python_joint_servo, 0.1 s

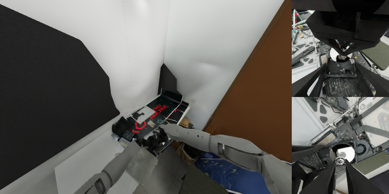R joints -57 -29 92 71 -133 -40 -56, 585 -94 53, 0 0 -100, 5 -100 0, 23. L joints 23 20 -49 -62 14 -2 39, 580 -51 34, 24 -85 -47, -96 -27 -1, 70. Torso joints -157. Base. Camera 154 60 870, 83 0 -55, 0 -100 0
right.servo_j([-0.989, -0.507, 1.597, 1.241, -2.324, -0.690, -0.983])
right.gripper.move(0.023)
left.servo_j([0.403, 0.350, -0.855, -1.087, 0.238, -0.032, 0.685])
left.gripper.move(0.070)
torso.move(-0.157)
base.move(0.000, 0.000, 0.000)

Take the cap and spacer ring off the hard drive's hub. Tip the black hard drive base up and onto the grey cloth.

right.servo_j([-0.995, -0.518, 1.596, 1.241, -2.324, -0.703, -0.981])
right.gripper.move(0.019)
left.servo_j([0.396, 0.362, -0.855, -1.124, 0.238, -0.020, 0.689])
left.gripper.move(0.050)
